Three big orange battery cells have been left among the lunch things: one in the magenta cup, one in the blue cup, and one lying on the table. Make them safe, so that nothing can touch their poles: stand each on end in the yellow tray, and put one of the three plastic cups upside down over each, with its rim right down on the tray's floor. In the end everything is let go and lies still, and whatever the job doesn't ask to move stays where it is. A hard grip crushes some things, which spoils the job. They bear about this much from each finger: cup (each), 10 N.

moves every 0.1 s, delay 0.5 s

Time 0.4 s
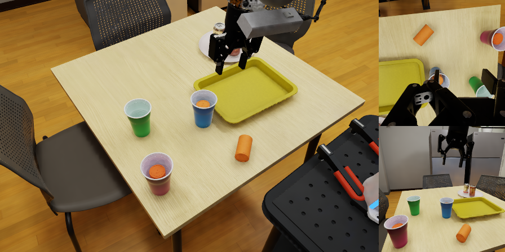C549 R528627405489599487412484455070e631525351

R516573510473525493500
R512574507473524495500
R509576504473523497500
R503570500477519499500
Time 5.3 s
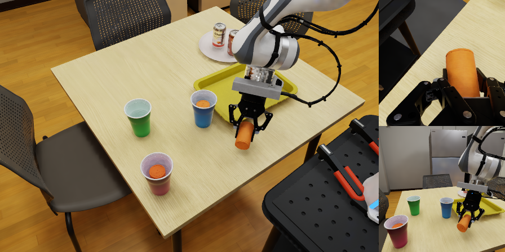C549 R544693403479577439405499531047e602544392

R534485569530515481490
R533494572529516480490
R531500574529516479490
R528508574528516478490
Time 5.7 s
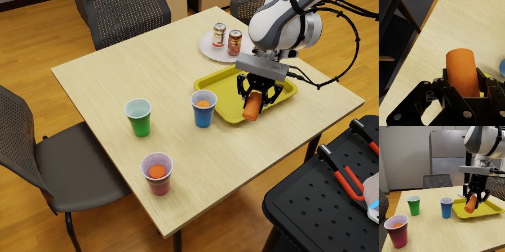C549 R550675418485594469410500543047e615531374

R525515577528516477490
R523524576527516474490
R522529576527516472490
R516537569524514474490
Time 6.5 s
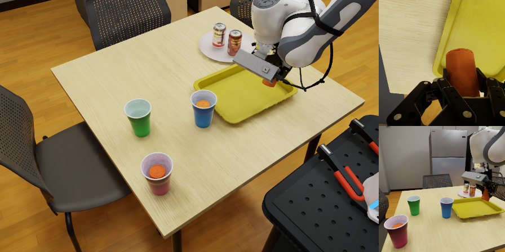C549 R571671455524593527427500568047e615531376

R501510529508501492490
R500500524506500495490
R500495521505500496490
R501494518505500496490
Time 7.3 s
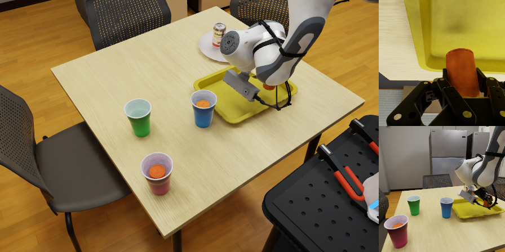C549 R577689472554574540439501579047e592549389

R501503502
hold
hold
R500499498
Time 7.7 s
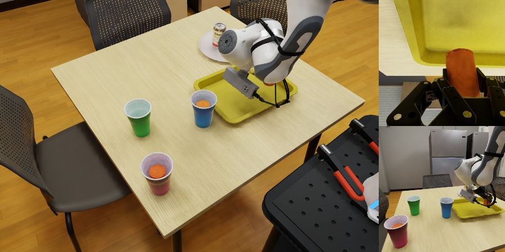C549 R577687476556571543439500579047e591550390

R499499498
R499499498
R499498498
R500498498
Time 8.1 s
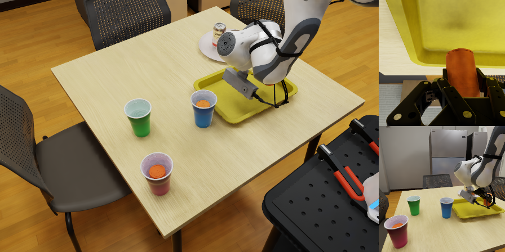C549 R578688477556570543439500579047e590551391

R500498499
R500498499
R500498499
R500508500
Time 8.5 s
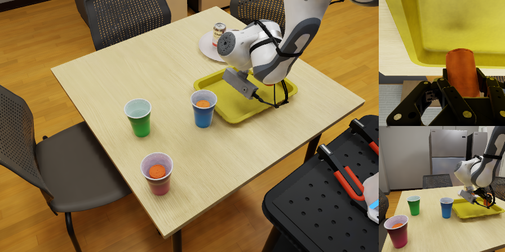C549 R578688477556571543439500579047e590551391

R501518500
R500531500
R499542500
R498541502
R498535505
R497524506
R497515507
R497510506
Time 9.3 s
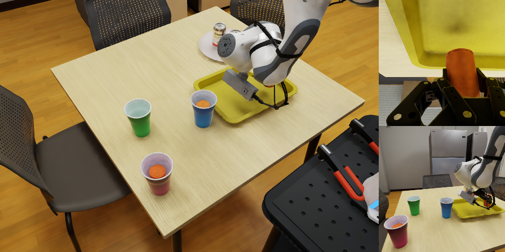C549 R578691476556571543439500580047e589553392

R497508505
R498507504
R499506503
R500504502
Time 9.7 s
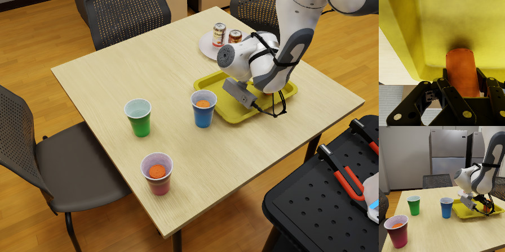C549 R578698475557571542440501580047e586557394

R500504501
R501504500
R501504499
R501504499
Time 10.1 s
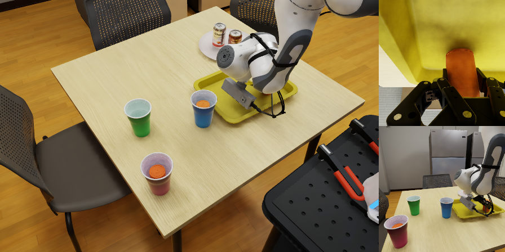C549 R578700476556571543439500579047e586559395

R501504499
R501504499
R501504499
R501504499
R501504499
R501504499500499500524
R501504499500499500524
R501504499500500500524
R501501499500500499517
R499496500501500499508
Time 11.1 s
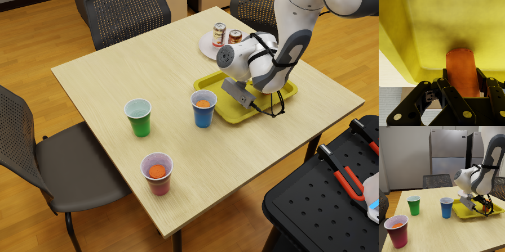C549 R577700477556571543439500579047e586559395

R498493500
R498493500
R500494499
R501494498
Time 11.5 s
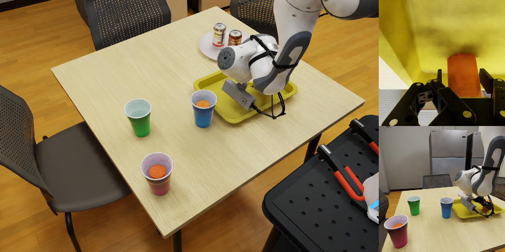C549 R578702477556571543439500579066e585560395

R502495498
R503495498
R502496498
R496488493
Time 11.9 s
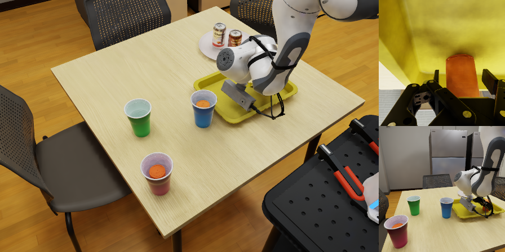C549 R577702477556571544439500579071e585560395

R490480488
R481465480498499501500
R474454472497499501500
R473442468493489504517
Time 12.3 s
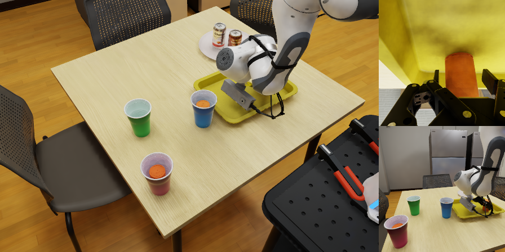C549 R577701478556570544439499579071e585560395

R476434468488480507517
R482434469484472509515
R486436471482466510506
R489447472481463509500
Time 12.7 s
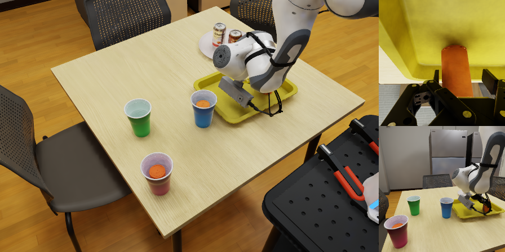C549 R573695477556569546438498578071e586556392

R490458472481462508500
R489469473481461507500
R487476473480462506500
R486479474479462504500
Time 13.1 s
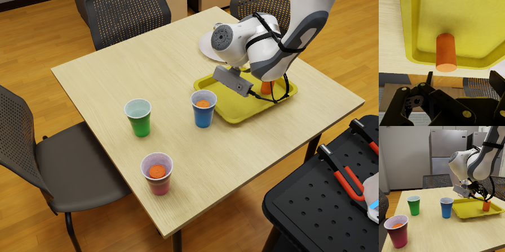C549 R563677470543576549425500566088e596543383

R484480476480462503500
R482481478481462502500
R481482479481461501500
R480484479482461499500
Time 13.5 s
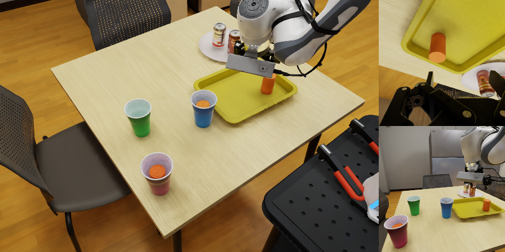C549 R559664465522585547407503538088e611532376

R481486480482461497500
R480487481482461495500
R478488484483462494500
R476491486484462492500
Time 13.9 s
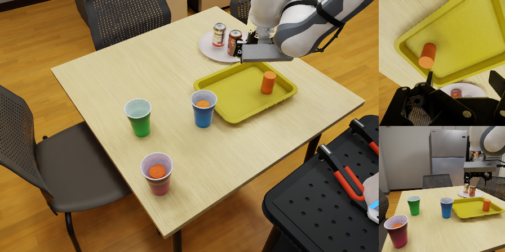C549 R554658457504595530400505497088e619529371

R475494488484463491500
R473499489485463489500
R471503490485463488500
R470506490487464487500
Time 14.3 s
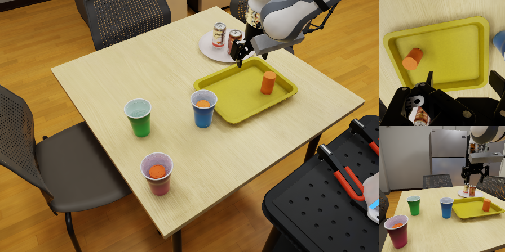C549 R550654450500599513409505458088e620528369

R470508490488464486500
R471509492490463485500
R471510493492463484500
R472511495494463483500
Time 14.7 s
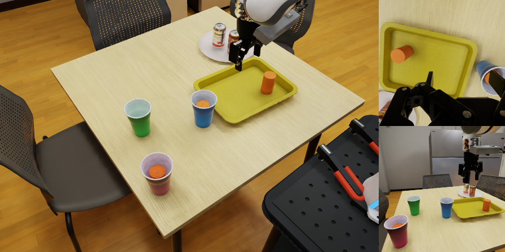C549 R546650443509600500432506427088e617529370

R472513495496463482500
R472514495498463482500
R472516495499463482500
R473518495500463482500
